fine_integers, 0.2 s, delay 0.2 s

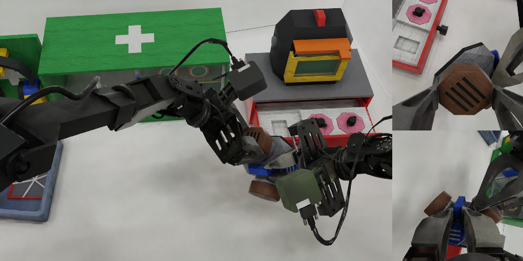R 233 -98 177, 36 56 -75, 75 31 59, 13. L 281 -66 190, -1 -69 -72, -96 -20 21, 56. Camera -104 59 826, 55 -4 -83, -7 -100 0
23254,-9831,17714,14593,25146,10993,1306,28113,-6650,19030,19743,-14706,5810,5554

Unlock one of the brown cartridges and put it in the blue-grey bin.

23091,-9716,17658,14586,25236,11030,0,27983,-6497,19350,21236,-12147,5026,1470
